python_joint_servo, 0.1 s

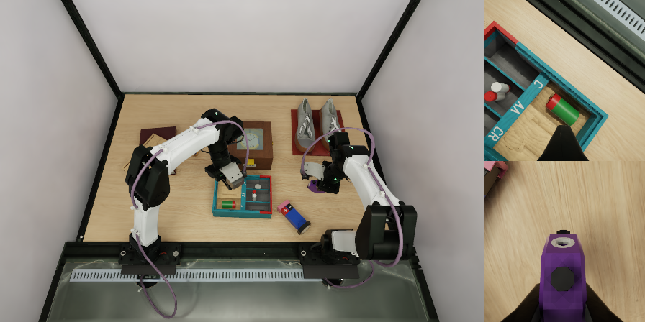R joints -1 75 51 -62 -7 -75, 220 -291 105, 9 11 -99, 96 -27 6, 24. L joints -40 114 101 -92 29 103, 188 35 164, -48 -21 -85, -59 79 15, 0. Camera -179 -1 961, 50 -1 -86, 0 -100 1
right.servo_j([-0.012, 1.306, 0.895, -1.083, -0.114, -1.303])
right.gripper.move(0.024)
left.servo_j([-0.702, 1.986, 1.760, -1.607, 0.506, 1.803])
left.gripper.move(0.000)

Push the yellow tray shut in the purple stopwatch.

right.servo_j([-0.041, 1.426, 0.961, -1.110, -0.007, -1.186])
right.gripper.move(0.000)
